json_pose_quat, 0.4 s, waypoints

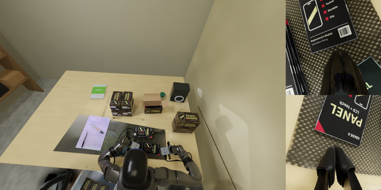R 186 -192 22, 11 56 -82, 95 19 25, 0. L 211 17 24, -4 -58 -81, -87 42 -26, 0. Camera -72 -17 1042, 64 0 -77, 2 -100 2
{"right": {"position": [0.186, -0.192, 0.022], "rotation": [0.133, -0.578, -0.759, -0.268], "gripper": 0.000}, "left": {"position": [0.211, 0.017, 0.024], "rotation": [0.168, 0.476, -0.825, 0.254], "gripper": 0.000}}

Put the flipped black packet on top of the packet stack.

{"right": {"position": [0.190, -0.190, 0.021], "rotation": [0.172, -0.692, -0.665, -0.220]}, "left": {"position": [0.218, 0.014, 0.023], "rotation": [0.205, 0.590, -0.756, 0.198]}}
